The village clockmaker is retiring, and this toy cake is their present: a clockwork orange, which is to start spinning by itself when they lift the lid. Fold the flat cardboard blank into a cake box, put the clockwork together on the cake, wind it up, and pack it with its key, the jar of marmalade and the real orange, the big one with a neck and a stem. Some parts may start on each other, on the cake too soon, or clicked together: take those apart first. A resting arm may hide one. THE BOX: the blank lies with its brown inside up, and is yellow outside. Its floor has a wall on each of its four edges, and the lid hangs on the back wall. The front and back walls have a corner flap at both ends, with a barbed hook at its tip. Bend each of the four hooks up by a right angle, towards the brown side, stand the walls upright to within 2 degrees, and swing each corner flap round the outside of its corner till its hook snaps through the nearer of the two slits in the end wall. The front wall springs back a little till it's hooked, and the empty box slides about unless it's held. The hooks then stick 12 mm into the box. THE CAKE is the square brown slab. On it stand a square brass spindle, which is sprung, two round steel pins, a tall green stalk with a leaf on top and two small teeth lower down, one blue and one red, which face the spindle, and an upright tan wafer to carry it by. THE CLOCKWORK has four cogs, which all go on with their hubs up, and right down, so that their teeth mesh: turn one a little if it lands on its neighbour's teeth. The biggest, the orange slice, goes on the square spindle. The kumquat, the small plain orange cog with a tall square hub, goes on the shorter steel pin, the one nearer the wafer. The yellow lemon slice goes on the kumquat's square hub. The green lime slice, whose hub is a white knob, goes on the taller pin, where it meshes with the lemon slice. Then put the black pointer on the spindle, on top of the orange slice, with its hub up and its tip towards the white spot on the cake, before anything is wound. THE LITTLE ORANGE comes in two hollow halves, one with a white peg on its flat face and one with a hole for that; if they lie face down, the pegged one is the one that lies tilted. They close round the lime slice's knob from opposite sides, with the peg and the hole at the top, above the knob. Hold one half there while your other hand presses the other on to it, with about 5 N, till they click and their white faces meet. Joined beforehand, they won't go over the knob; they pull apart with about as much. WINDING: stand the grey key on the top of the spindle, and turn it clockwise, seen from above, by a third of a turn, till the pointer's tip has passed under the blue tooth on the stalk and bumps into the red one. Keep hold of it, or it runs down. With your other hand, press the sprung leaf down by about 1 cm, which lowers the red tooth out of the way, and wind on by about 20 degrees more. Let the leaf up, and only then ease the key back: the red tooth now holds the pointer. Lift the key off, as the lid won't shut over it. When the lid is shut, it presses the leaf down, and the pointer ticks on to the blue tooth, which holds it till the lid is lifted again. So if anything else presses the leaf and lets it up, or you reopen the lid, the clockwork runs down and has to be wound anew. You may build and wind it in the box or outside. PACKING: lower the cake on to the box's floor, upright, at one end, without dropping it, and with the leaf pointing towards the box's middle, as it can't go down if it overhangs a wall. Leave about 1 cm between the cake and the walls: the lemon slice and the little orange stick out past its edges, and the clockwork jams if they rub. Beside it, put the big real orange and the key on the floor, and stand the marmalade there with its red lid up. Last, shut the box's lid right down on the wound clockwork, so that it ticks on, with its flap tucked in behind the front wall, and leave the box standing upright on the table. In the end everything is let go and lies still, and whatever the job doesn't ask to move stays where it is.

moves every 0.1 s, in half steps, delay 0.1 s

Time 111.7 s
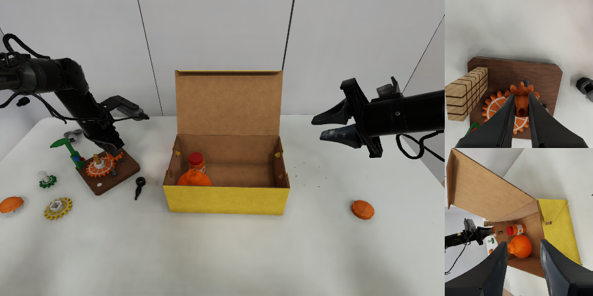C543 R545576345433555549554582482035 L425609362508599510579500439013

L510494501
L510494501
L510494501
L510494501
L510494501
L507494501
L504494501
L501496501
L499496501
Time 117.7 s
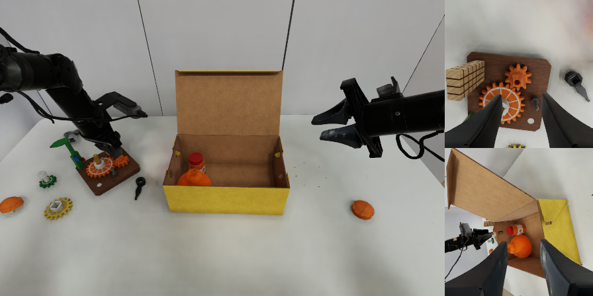C543 R545576345433555549554582482035 L423603355508599515582502443049

L404492404501448499500
L404514404499446499500
L405528405496444499500
L415540412494448497500
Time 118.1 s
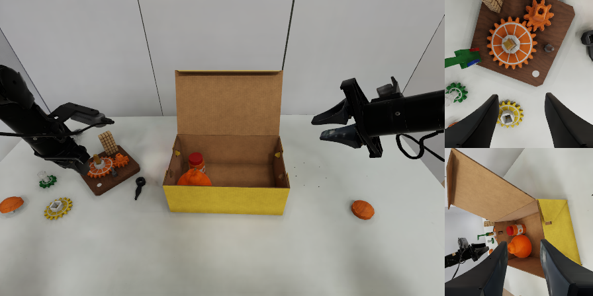C543 R545576345433555549554582482035 L408604338505599514595500468050

L423546421494450497500
L448548451497466500500
L469550475500478500500
L483532494501488501500
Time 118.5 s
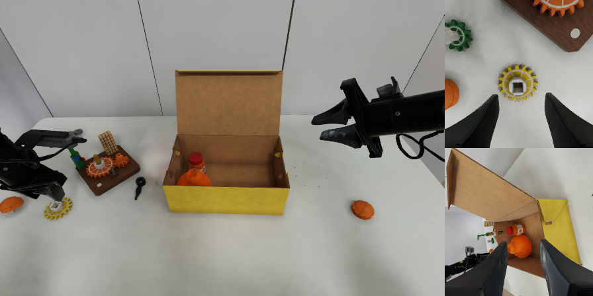C543 R545576345433555549554582482035 L399611328502599512599499488050

L493520499500494500500
L496508499
L496506499
L496506499
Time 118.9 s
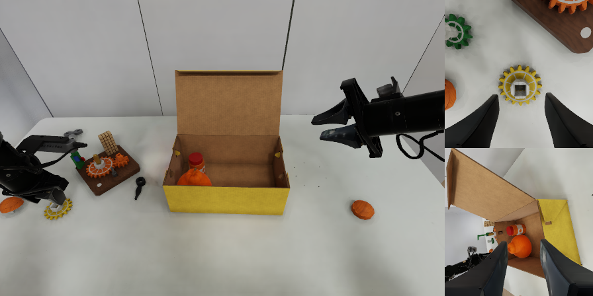C543 R545576345433555549554582482035 L399613328502599512599499489050

L496506499
L496504499
L496504499
L496504499
L496504499
L497502500
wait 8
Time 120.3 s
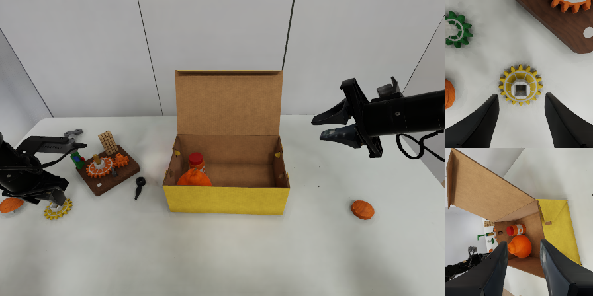C543 R545576345433555549554582482035 L399613327502599512600499490050

L499528501501498501500
L497554503
L499556501
L500544500
L500520500
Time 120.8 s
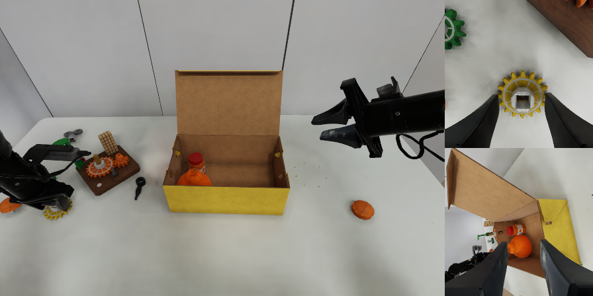C543 R545576345433555549554582482035 L398621328502599512600499492050

L500508500
L501506499501502501460
L501506499501502501460
L500508497501502501464
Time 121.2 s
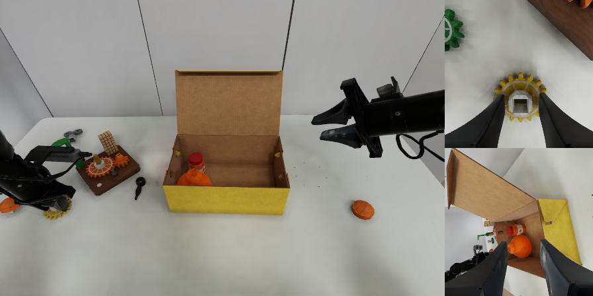C543 R545576345433555549554582482035 L398621329501599514600500493023

L501508493499502501478
L501508493499502501478
L501508493499502501478
L504484496500504500490
L507460499500506500490
L521442516501516501490
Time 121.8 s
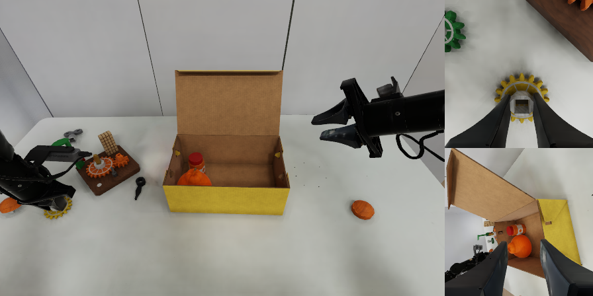C543 R545576345433555549554582482035 L398620329501599515600500493023

L535428532503526503490
L555416558506540503490
L568410571506548503490
L578416583504554504490
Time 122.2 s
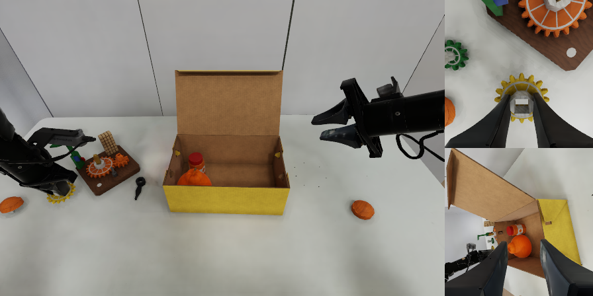C543 R545576345433555549554582482035 L405609337504599516598500478023

L585424588501556504490
L588452588497554503490
L586474586493552504490
L575494572493544504490
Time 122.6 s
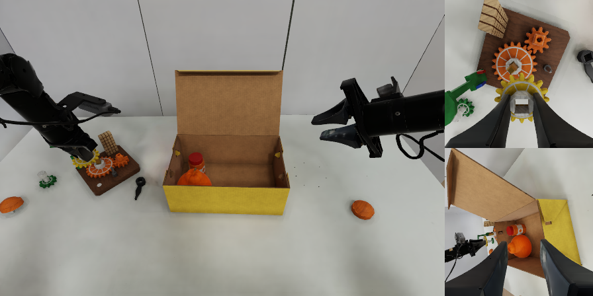C543 R545576345433555549554582482035 L418599354508598517588501453023

L564502558493536504490
L541516535493526504490
L525526520493518504490
L511534506494512503490
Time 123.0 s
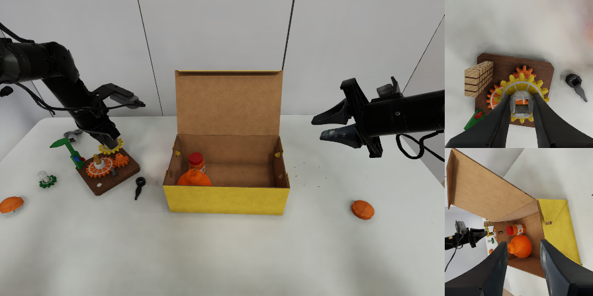C543 R545576345433555549554582482035 L426602362509599512581500441023

L506538500497508503490
L503524500500508503490
L504510501501506501490
L503502500501506501490
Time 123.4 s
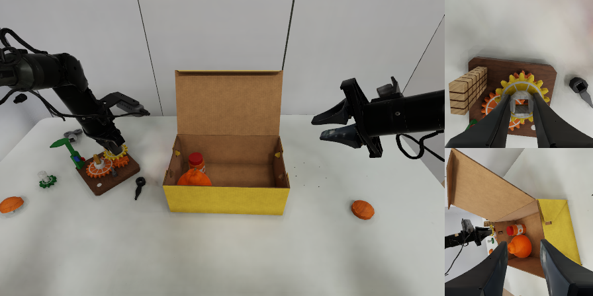C543 R545576345433555549554582482035 L426607362509599511580499439023

hold
hold
hold
L504498499
L503498500
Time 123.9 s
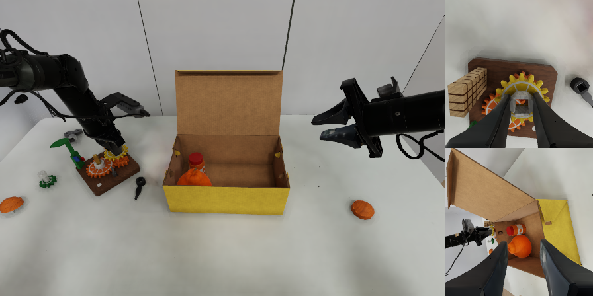C543 R545576345433555549554582482035 L426607362509599511579499439023

hold
L503498500
L503498500
L503498500
L503498500
L503498500
L503496500
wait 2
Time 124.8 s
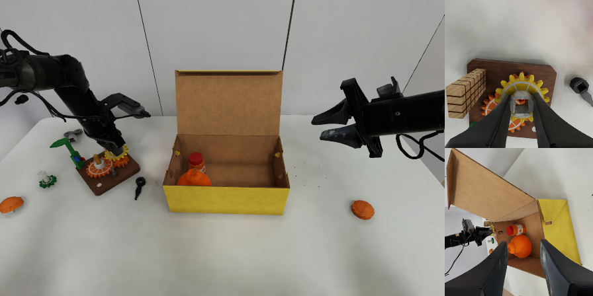C543 R545576345433555549554582482035 L427607362509599511578499438023

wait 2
L500502497499502501490
L501506496499506501490
L501508496
L500510497
L499516499
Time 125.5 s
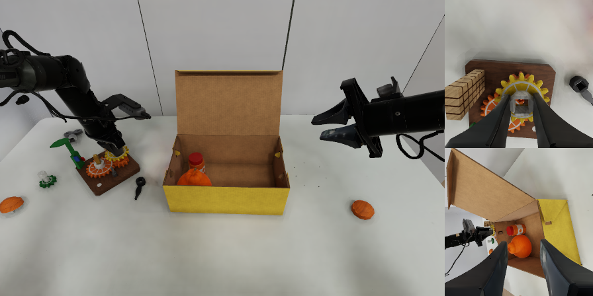C543 R545576345433555549554582482035 L427608362509599510577500436023

L500520500
L500522500
L500524500
L500524500
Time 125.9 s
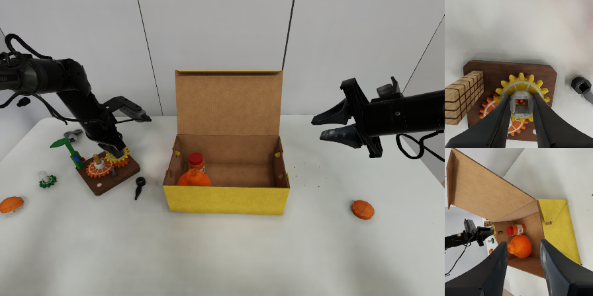C543 R545576345433555549554582482035 L427610362509599511576500436023

L500522500
L500524497
L499526496
L499524496
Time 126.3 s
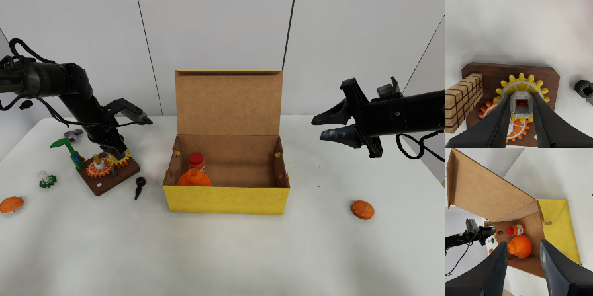C543 R545576345433555549554582482035 L427612362509599511576501435023

L499524493
L500524489494498500490
L499524487494498500490
L499526484492498500490
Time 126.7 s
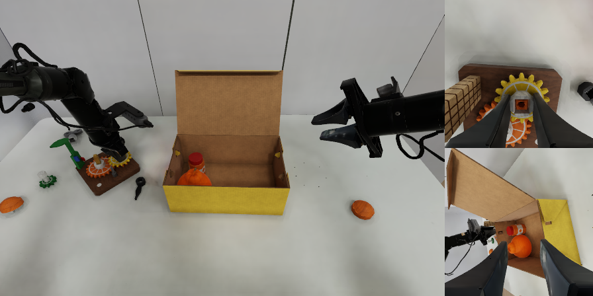C543 R545576345433555549554582482035 L427613362508599512576501435023

L499528482489500500490
L499528482489500500490
L499530479489500500490
L499534479486498500490
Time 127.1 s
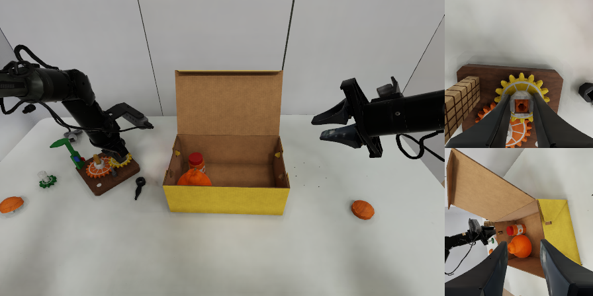C543 R545576345433555549554582482035 L427614362508599512576501435023

L497536477486498500490
L497540475486500500490
L497544472483500500490
L499546470483500500490
L499552467482498501490
L500500500500500500490
hold
L500506497
L500508494
L500506494497500500514
L500506494497500500514
L500506494497500500512
L500506494
L500484492
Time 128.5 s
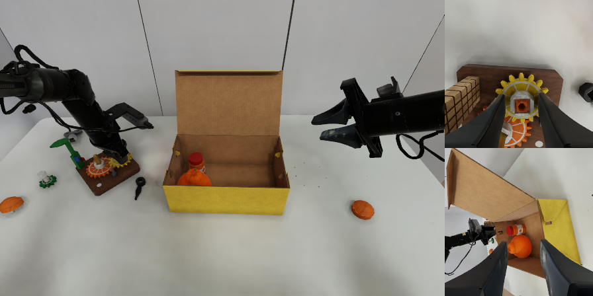C543 R545576345433555549554582482035 L427614362508599512576501435036

L499460490
L487450470494496500500
L474446455494494500500
L455452427493490499508
L438462404490486499508
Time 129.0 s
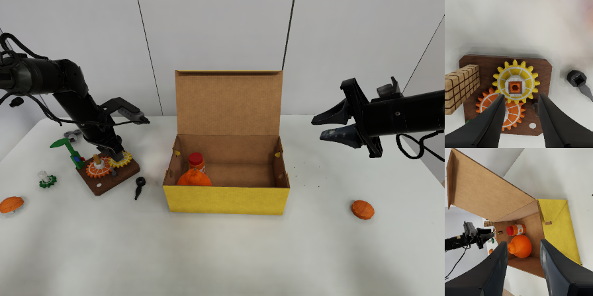C543 R545576345433555549554582482035 L425606356508599510577500436039

L419470397490480499506
L411470400492476497500
L394480434496472499500
L380488465500466497500
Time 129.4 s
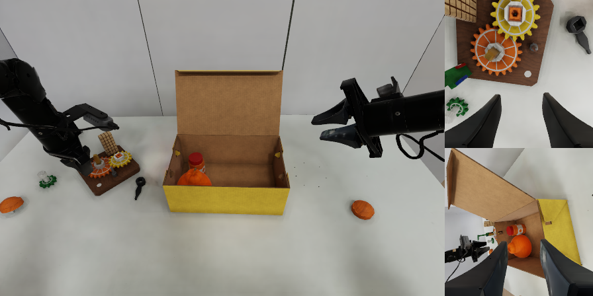C543 R545576345433555549554582482035 L413602341507600505583497444044

L373500506504468499500
L373508531507470499500
L386516550507476499500
L397522550507480499500
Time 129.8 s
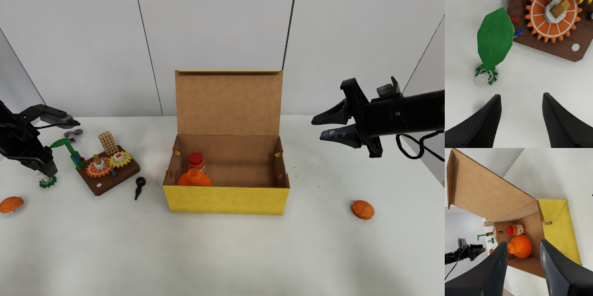C543 R545576345433555549554582482035 L390603343505599509591499460044

L432532534504486499500
L460542520503490497500
L483532511503494497500
L494516511
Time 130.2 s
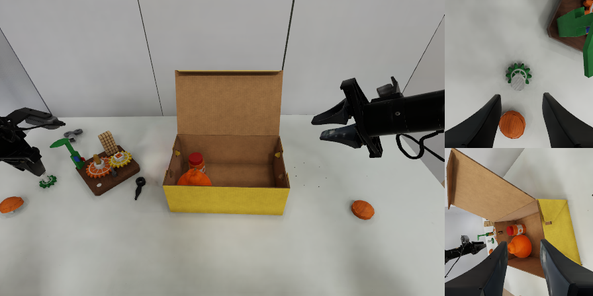C543 R545576345433555549554582482035 L381609346505599510594499465044

L497502508
L497500506
L499500504
L499500504
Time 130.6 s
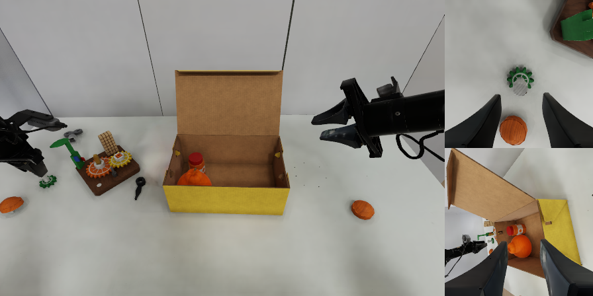C543 R545576345433555549554582482035 L381609347505599511594499465045

L499500504
L499500504
L499500504
L499500504
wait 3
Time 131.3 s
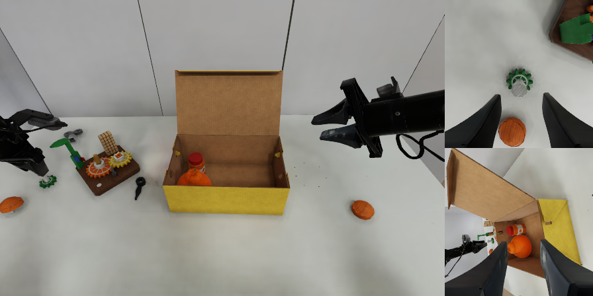C543 R545576345433555549554582482035 L381610347506599511594499466045

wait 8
L499526504
L499552507501502501500
L499554507
L501544501
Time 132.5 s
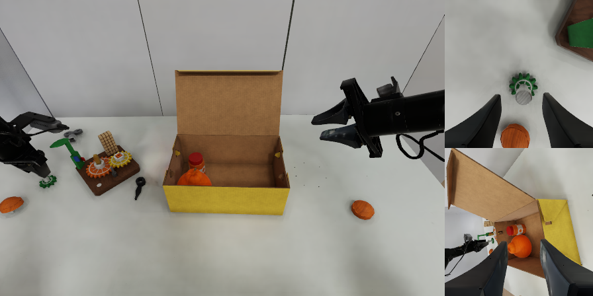C543 R545576345433555549554582482035 L380615349505599513594500465045

L503524497
L504512496
L506506494499500499460
L506506494497500500460
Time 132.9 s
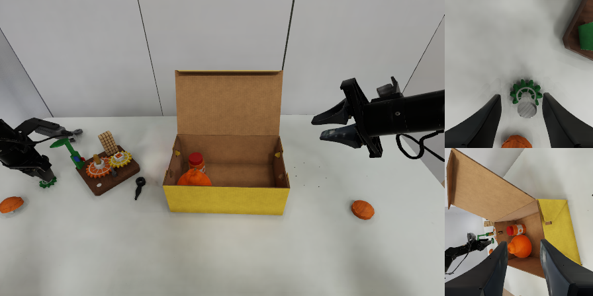C543 R545576345433555549554582482035 L380617349505599513594500465031

L506506494497500500470
L504506493497500500483
L504506493497500500483
L504506493497500500483
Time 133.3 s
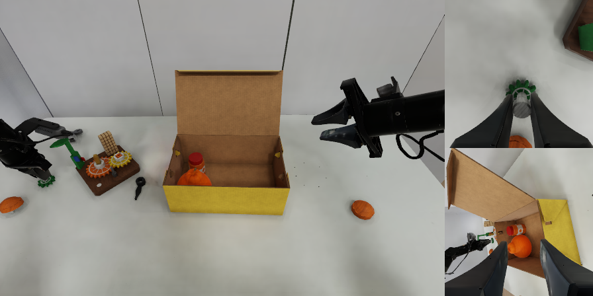C543 R545576345433555549554582482035 L380617349505599513594500465018

L508484491
L510462490497502500490
L527444482497508500490
L544432476497512500490
L571426466499520501490
L592426456497528500490
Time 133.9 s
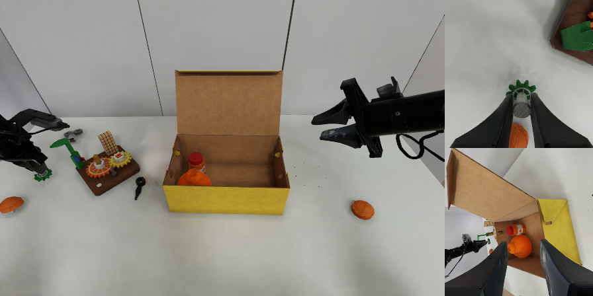C543 R545576345433555549554582482035 L384607348505599515592501462018

L607430457499534501490
L613432463500538503490
L623446481500544503490
L626460496497546503490
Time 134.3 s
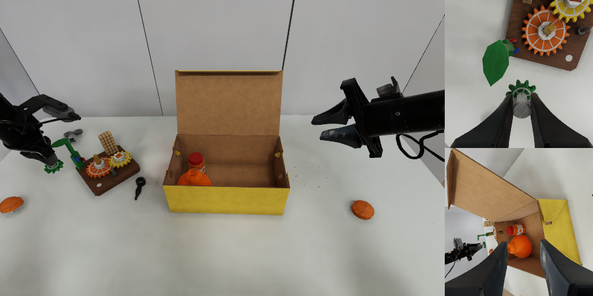C543 R545576345433555549554582482035 L402596345507598517584503445018

L620480513496544501490
L609492527494542503490
L585508528494534503490
L567522521492528503490
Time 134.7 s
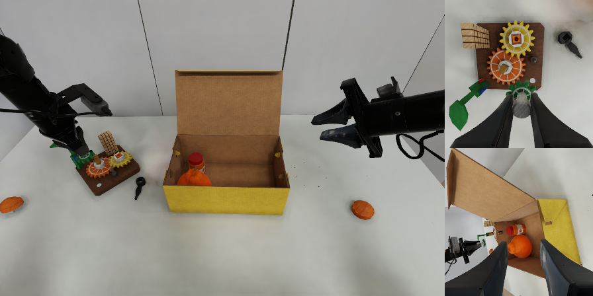C543 R545576345433555549554582482035 L420593350511598515569503428018

L541532507492518503490
L523538500492512503490
L508540494493506504490
L503544494494504503490
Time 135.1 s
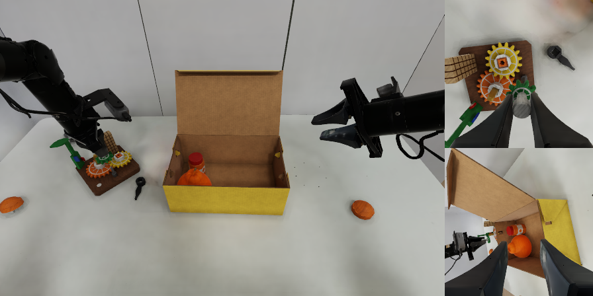C543 R545576345433555549554582482035 L425599351512599509564500423018

L501530496
L503520494
L501510493
L503506492
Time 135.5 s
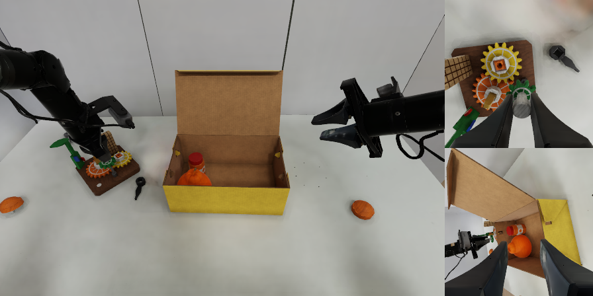C543 R545576345433555549554582482035 L425602351511599509564500423018

L503506492
L503506492
L503506492
L503506492
L503506492
L501504493
L501502496
hold
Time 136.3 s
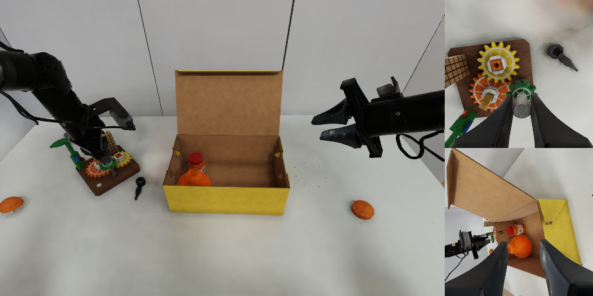C543 R545576345433555549554582482035 L426603350511599508563499422018

hold
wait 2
L503504500
L506510500
L504512501
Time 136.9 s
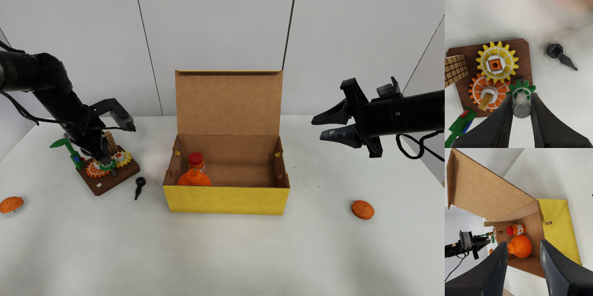C543 R545576345433555549554582482035 L426603350511599508562500422018

L501512501
L499516501
L499518501
L499520501
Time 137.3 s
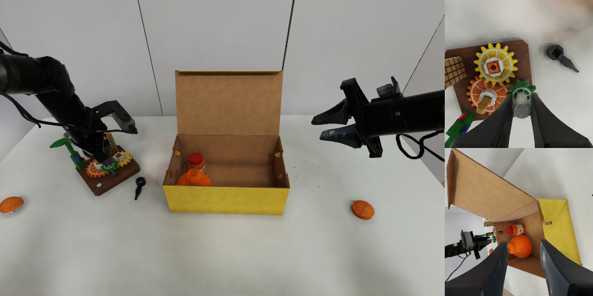C543 R545576345433555549554582482035 L426605350511599509562500422018

L500520500
L500524497
L499522496
L499522496
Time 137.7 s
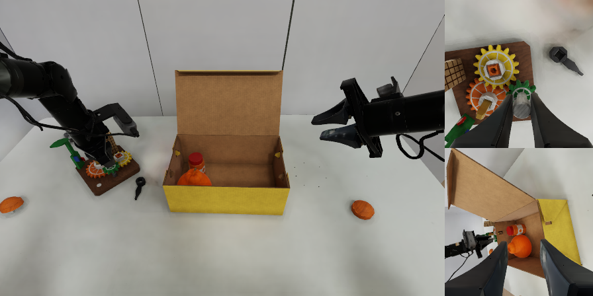C543 R545576345433555549554582482035 L426607351510599509562501422018

L500522497
L500518497
L499520496
L499520496497498500490
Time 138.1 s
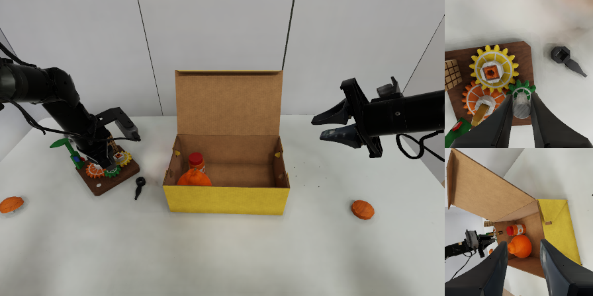C543 R545576345433555549554582482035 L426609351510599509562501422018

L500518494
L499520490494498500490
L499522487493498499490
L499522487492498500490
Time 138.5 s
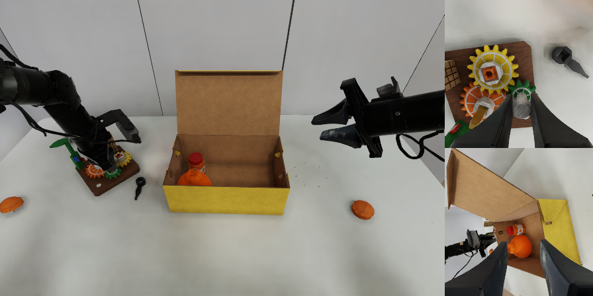C543 R545576345433555549554582482035 L426610351510599509562501422018

L499526484492498500490
L499532482489498500490
L500534480489498500490
L499538476487500501490
L500500500500500500490
hold
L500504497
L500504497
L500504497497500500514
L500504497497500500514
L500504497499500501512
hold
L500478497
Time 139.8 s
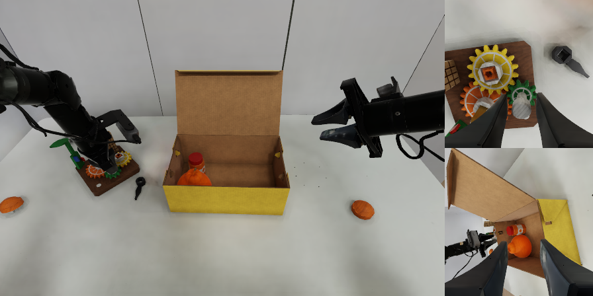C543 R545576345433555549554582482035 L426610351510599509562501421031

L500454497
L513438496507474499513
L524428496513450499513
L544450493516430496512
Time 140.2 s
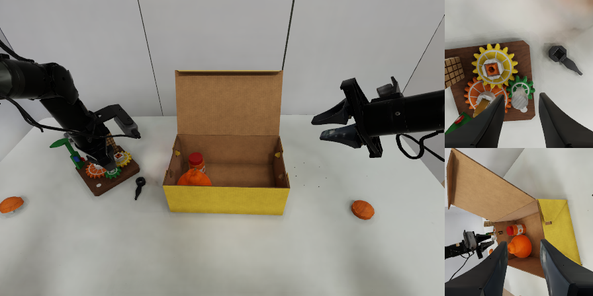C543 R545576345433555549554582482035 L428603350508599512569503428043

L554476491516420493506
L555506493513418490500
L551524494511416489500
L545536497510418484500
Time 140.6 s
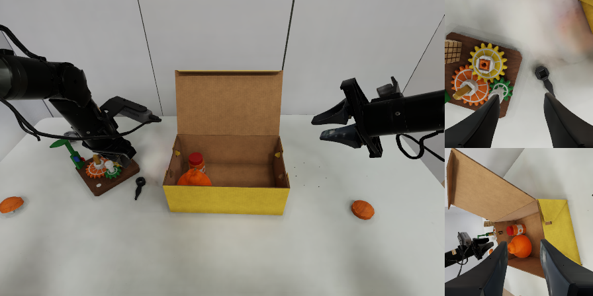C543 R545576345433555549554582482035 L437603347503598521593505463048

L541542499511418483500
L528550503508440486500
L517558506504462490500
L506542506503482494500
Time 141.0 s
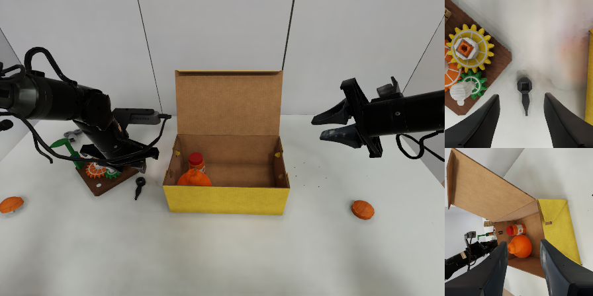C543 R545576345433555549554582482035 L443610347501597526600500498048

L501522504501492499500
L501506504
L501500504
L501502504
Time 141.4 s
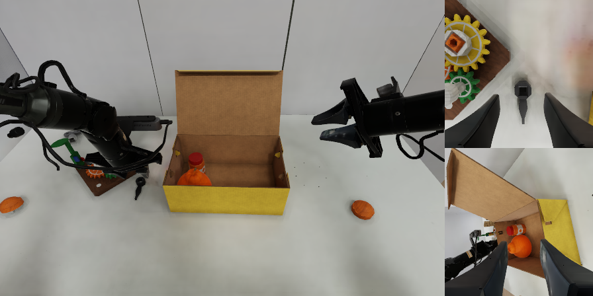C543 R545576345433555549554582482035 L443613347501597526600499500048

L501502504
L501500504
L500500506
L499500504
L499500504
L500500506
L500500506
L500500506
L499500504
L499500504
L500500506
L499500504
L499500504
L500500506
L500500506
L500498506
L500498506
L500498506
L500498506
L500498506
L500524508504496499500
L501550513
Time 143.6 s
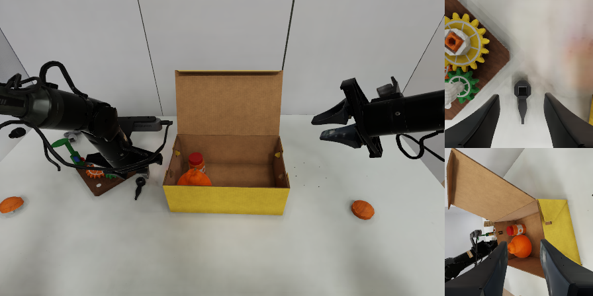C543 R545576345433555549554582482035 L443614347500596526600499501048

L501552510
L500544503
L499524499
L499510499
